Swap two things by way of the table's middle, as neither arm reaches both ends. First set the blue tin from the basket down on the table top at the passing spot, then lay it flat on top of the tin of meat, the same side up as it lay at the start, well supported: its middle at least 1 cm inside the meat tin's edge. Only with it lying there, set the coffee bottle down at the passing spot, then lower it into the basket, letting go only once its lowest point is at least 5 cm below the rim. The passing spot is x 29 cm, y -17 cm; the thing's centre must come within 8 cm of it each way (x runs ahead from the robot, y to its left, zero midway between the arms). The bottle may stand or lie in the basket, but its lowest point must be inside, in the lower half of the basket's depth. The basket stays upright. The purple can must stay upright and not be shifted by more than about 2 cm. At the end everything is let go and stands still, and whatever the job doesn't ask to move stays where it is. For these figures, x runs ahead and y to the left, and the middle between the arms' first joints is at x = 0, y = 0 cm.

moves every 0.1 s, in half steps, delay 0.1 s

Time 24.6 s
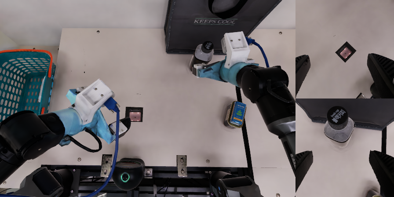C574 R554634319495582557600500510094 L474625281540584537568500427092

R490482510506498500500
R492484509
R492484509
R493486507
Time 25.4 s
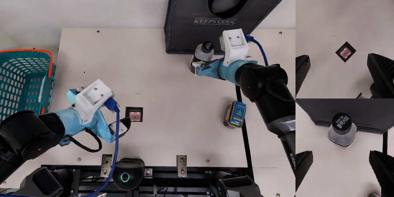C574 R552632320494581558599500511094 L474625281540584537568500427092

R500512514
R498526528
R495550548
R494568561
R494572561
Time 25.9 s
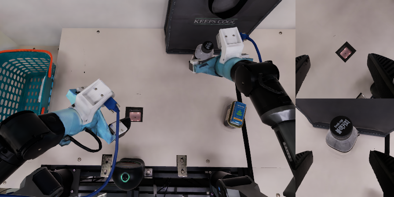C574 R551637326494581558599499511094 L474625281540584537568500427092

R496570557
R497556547
R498546540
R498534531
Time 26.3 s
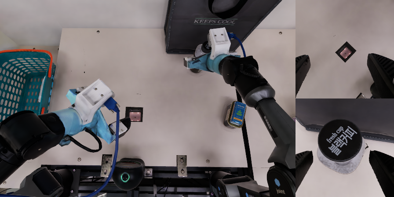C574 R550649334494581558599499512094 L474625281540584537568500427092

R499528524
R500516514501500501481
R502508507500500500481
R500502503500500500490
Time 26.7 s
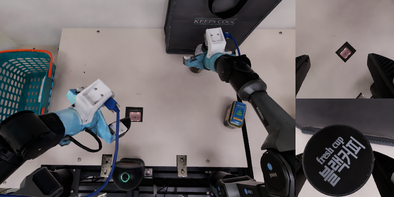C574 R550653338494581558599499512081 L474625281540584537568500427092

hold
hold
hold
R501502499499502501460
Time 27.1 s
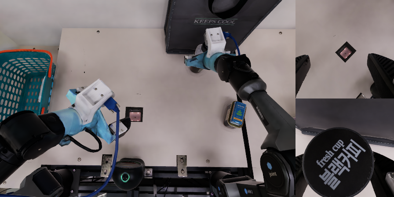C574 R550653338494581559599499512076 L474625281540584537568500427092

R501502499499502501460
R501502499499500501460
R500502500500500500460
R501502499500500500460
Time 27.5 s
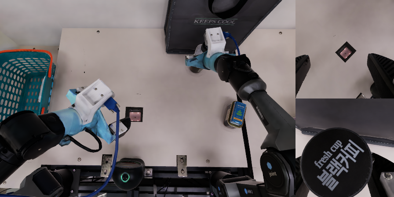C574 R550653338494581559599499512066 L474625281540584537568500427092

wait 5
R500480497
R500460494
R485438466500494500490
R472418440500486500490
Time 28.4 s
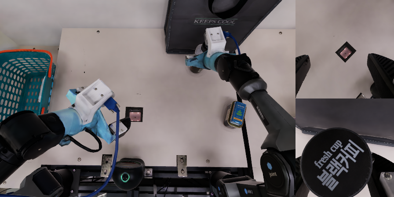C574 R550652337494581558599499512066 L474625281540584537568500427092

R449434406501474501490
R431464378500466500490
R422492362499460499490
R421498357497460497490
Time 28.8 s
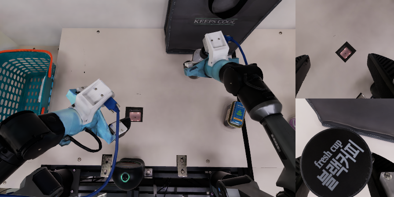C574 R542642324486580558597500524066 L474625281540584537568500427092

R425498364499460499490
R429498371499462499490
R444518397499470499490
R459540416499478499490
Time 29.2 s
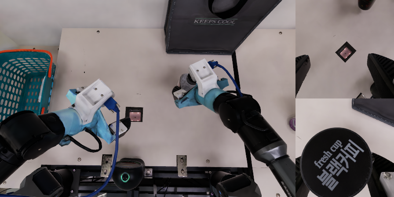C574 R530642303474580554590500544066 L474625281540584537568500427092

R478550448500488500490
R490546473501494501490
R494530492
R494522497
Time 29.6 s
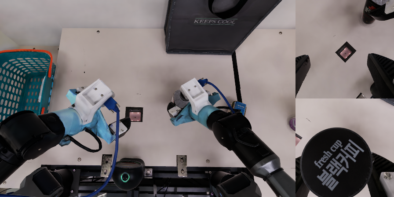C574 R527650293471582550587500550065 L474625281540584537568500427092

R494514500
R496508499
R497504497501498499530
R496504496500498500530
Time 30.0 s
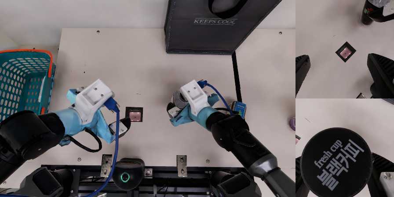C574 R527652294470581551587500550068 L474625281540584537568500427092

R496504496500498500524
R497504494500498500505
R498504496
hold
